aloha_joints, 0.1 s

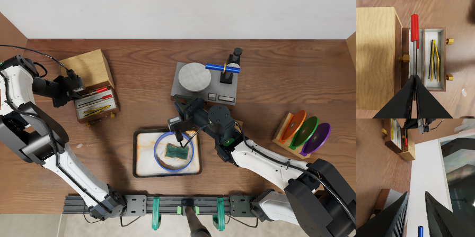R joints 37 89 35 43 -11 -82, 340 41 191, 67 72 -20, 26 3 97, 33. L joints 33 133 117 -78 26 105, 401 435 93, 19 -40 -90, -93 -36 -4, 5. Camera 64 35 786, 34 0 -94, 0 -100 0
[0.581, 2.329, 2.040, -1.361, 0.455, 1.834, 0.05, 0.648, 1.561, 0.618, 0.748, -0.187, -1.432, 0.35]

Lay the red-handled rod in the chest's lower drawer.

[0.573, 2.344, 2.009, -1.344, 0.435, 1.834, 0.00, 0.648, 1.561, 0.618, 0.748, -0.187, -1.432, 0.37]
